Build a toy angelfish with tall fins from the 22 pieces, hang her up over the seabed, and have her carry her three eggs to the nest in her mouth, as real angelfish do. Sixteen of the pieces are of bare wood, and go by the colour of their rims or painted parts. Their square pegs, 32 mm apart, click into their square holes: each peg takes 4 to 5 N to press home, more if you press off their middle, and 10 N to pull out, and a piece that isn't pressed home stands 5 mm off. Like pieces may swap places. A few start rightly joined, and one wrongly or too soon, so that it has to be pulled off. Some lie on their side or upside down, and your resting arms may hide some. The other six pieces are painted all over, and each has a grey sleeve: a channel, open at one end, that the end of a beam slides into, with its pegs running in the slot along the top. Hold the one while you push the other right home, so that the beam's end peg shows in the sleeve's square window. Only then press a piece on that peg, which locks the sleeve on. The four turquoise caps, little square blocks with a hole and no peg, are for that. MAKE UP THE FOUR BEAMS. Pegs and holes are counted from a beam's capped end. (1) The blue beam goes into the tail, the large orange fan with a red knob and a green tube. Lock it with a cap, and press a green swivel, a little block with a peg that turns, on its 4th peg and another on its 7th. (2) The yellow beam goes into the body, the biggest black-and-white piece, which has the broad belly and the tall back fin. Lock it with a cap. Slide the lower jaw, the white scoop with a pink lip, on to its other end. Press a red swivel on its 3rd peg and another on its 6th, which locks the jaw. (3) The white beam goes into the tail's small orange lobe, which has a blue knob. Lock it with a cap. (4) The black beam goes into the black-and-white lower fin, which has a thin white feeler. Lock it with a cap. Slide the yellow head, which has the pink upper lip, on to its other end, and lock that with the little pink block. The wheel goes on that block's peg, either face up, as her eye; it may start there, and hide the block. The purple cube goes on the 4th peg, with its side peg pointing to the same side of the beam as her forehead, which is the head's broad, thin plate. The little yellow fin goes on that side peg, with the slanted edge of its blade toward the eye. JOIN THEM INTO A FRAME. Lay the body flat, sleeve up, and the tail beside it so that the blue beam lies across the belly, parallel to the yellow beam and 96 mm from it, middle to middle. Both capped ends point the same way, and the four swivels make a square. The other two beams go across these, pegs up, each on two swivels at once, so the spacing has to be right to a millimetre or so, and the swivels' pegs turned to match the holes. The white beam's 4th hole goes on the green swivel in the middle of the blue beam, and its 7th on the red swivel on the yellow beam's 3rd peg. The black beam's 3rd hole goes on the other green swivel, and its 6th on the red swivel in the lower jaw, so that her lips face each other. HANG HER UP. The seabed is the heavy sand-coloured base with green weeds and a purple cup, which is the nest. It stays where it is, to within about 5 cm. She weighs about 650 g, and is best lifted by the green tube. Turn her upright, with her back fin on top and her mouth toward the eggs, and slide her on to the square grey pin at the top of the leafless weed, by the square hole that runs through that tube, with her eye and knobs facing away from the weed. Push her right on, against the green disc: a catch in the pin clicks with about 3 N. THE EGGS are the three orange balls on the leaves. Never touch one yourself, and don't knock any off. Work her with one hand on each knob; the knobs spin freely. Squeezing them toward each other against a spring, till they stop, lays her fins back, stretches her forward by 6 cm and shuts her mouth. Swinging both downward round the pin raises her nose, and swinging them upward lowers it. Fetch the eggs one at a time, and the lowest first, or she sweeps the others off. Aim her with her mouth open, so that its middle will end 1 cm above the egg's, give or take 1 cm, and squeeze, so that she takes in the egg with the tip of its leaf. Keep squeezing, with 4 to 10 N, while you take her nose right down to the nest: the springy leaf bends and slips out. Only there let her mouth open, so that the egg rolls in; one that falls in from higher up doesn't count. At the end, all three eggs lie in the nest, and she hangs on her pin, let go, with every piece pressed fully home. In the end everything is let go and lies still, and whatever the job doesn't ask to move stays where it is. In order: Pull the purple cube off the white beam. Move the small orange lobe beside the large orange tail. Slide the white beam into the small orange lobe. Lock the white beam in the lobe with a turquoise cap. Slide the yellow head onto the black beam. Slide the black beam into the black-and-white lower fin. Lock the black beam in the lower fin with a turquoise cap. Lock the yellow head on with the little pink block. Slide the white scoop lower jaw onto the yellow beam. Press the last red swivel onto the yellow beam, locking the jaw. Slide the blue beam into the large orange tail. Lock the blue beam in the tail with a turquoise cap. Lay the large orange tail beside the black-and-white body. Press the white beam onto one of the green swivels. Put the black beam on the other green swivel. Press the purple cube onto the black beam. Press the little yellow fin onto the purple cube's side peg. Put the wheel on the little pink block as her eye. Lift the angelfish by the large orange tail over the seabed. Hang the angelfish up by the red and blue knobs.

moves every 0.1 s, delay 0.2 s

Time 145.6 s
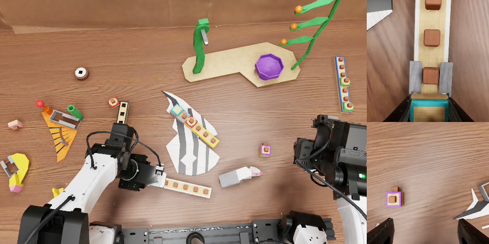C570 R578683301505587550599501488057 L468716284536593494483500402031

L497505495498500503490
L497505495
L497505495
L497505495
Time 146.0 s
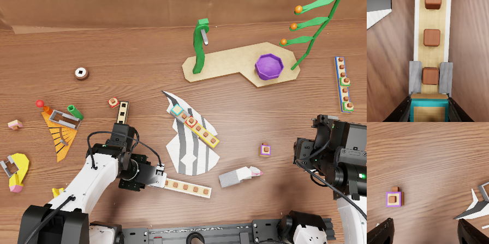C570 R578683301505587550599501488057 L468716284535593494483500402031

L498504496499500501490
L499501499
L500500500500500500490
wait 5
L500500500500500500528
L500500500500500500528
L500500500500500500522
hold
hold
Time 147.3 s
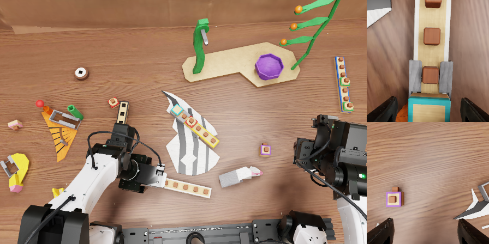C570 R578683301505587550599501488057 L468716284534594494483500401057

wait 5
L501496501
L501493502500501501500
L501490505502502502500
L501486507502502502500
L500488510504501502500
L500490510504500501500
